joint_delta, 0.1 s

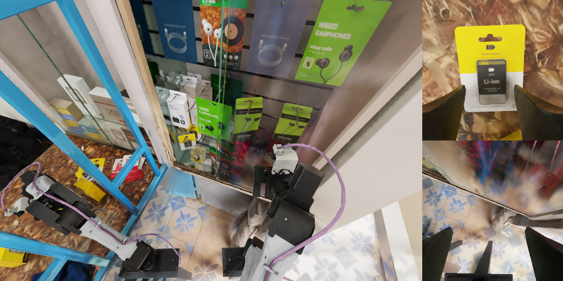R joints -34 46 74 -67 -28 -20, 190 -242 303, 83 2 -56, 1 -100 -1, 87. L joints 60 125 99 -47 -25 -55, 193 628 43, -23 43 -87, 88 48 0, 58. Camera -82 -61 866, 62 1 -78, -1 -100 -3

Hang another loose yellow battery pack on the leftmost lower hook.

L499512519490492478499
